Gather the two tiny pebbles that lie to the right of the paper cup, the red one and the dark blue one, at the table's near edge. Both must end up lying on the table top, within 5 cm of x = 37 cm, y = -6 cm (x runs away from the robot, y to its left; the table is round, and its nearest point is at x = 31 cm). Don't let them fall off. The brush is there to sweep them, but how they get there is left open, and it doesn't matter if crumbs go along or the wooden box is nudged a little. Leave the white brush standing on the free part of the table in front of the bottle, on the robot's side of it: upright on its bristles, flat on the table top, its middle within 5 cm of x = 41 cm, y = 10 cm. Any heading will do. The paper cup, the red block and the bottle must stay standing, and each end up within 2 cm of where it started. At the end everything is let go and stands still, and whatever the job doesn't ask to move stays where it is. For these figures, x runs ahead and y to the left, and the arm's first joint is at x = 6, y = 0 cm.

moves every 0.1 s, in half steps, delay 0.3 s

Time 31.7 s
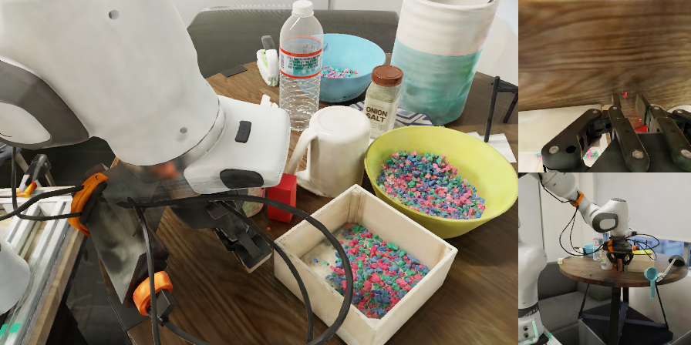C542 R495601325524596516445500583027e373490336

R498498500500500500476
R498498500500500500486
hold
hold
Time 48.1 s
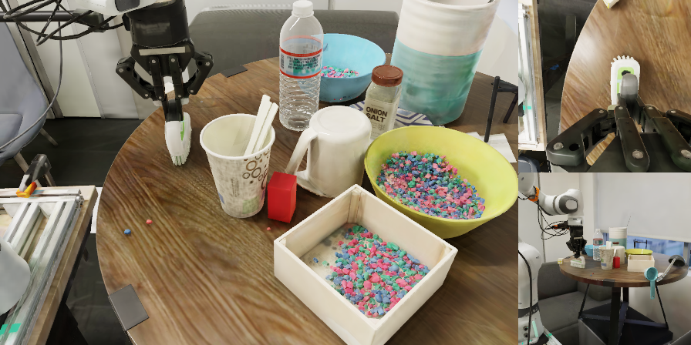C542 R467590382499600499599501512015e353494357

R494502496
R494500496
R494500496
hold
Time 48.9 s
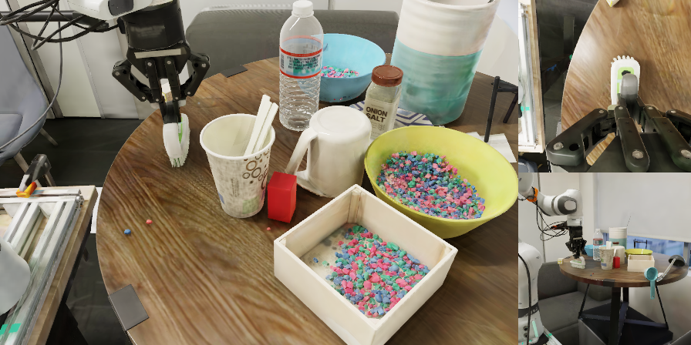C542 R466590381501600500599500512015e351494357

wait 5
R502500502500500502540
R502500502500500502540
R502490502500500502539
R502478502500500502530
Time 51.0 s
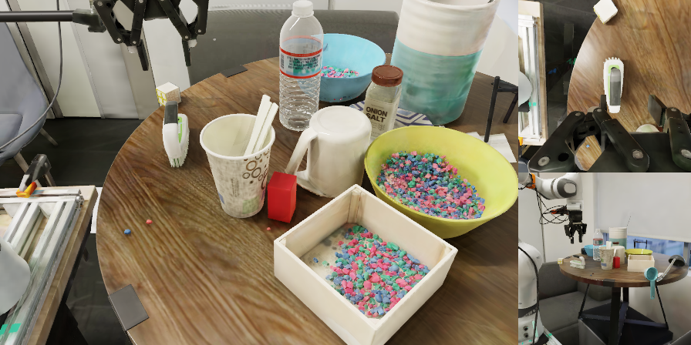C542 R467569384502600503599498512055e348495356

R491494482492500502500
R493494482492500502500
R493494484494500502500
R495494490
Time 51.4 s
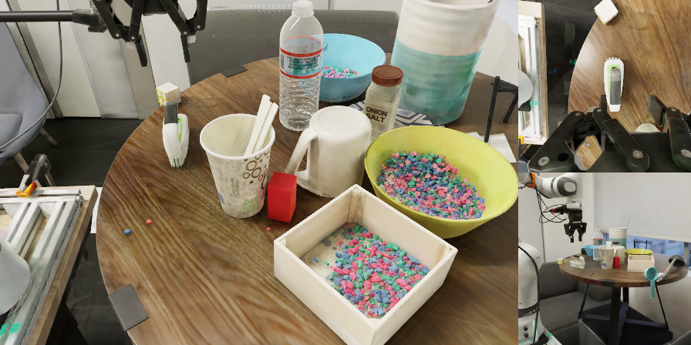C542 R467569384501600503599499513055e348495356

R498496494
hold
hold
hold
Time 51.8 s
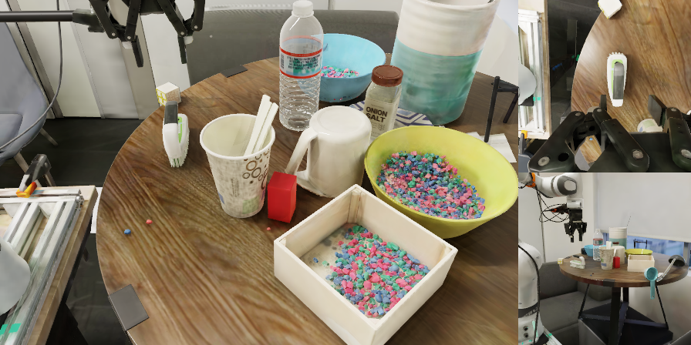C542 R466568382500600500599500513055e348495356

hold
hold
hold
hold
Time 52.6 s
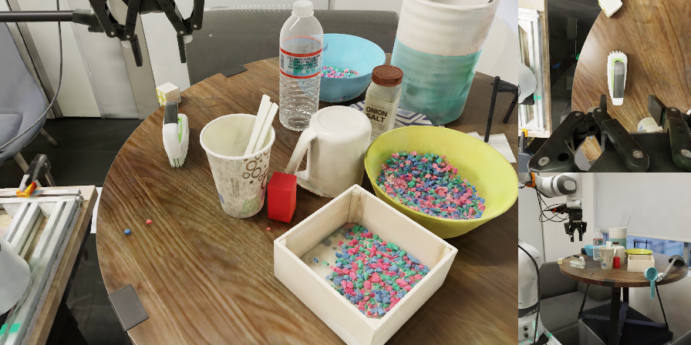C542 R466568382500600500599500513055e348496357

hold
hold
hold
hold
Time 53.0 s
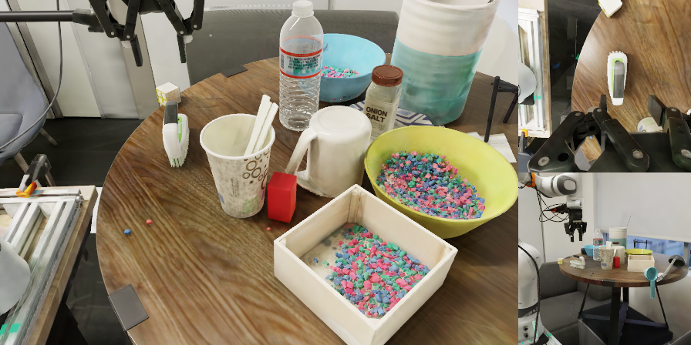C542 R466568382500600500599500513055e348496357

hold
hold
hold
hold
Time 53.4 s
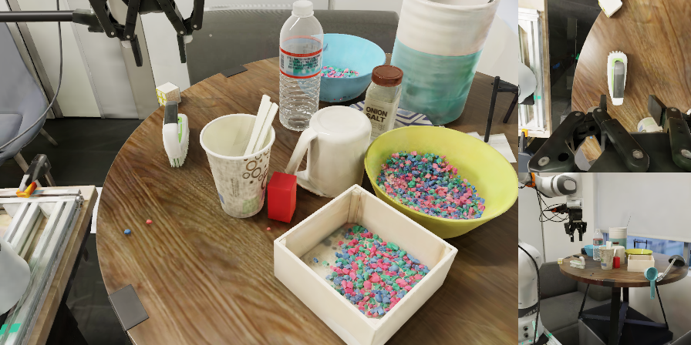C542 R466568382500600500599500513055e348496357

done
